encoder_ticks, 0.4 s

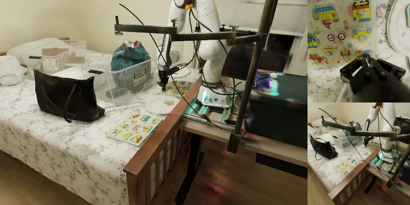R joints -16 25 -2 -150 -7 171 -3, 381 -120 25, -6 -2 -100, 12 99 -2, 12. Camera -228 1201 718, 41 -77 -49, -88 -47 0
1871,2331,2022,344,1971,3997,2011,12

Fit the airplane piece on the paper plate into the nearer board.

1871,2336,2022,346,1971,3997,2011,3
